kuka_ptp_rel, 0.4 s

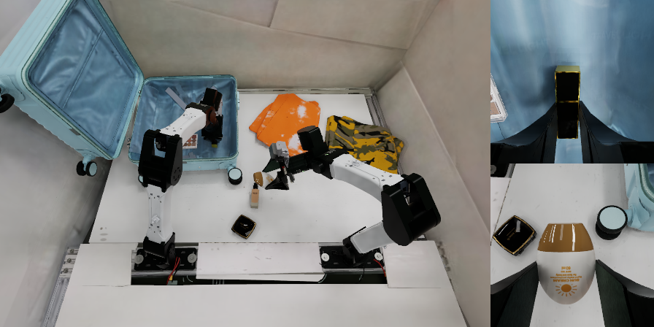R joints 28 83 50 -12 -60 -41, 228 -32 135, -10 92 -37, 99 10 -2, 61. L joints -19 122 97 -39 -4 -13, 460 162 49, 43 -7 -90, -8 -100 4, 22. Camera -195 40 927, 52 0 -85, -1 -100 -1

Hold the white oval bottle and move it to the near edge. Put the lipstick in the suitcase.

R: PTP_REL {A1 0.47, A2 -0.24, A3 -1.82, A4 5.82, A5 -0.19, A6 4.25}
R: GRIP(47.4)
L: PTP_REL {A1 -0.06, A2 0.38, A3 -1.33, A4 1.72, A5 0.08, A6 0.13}
L: GRIP(8.7)
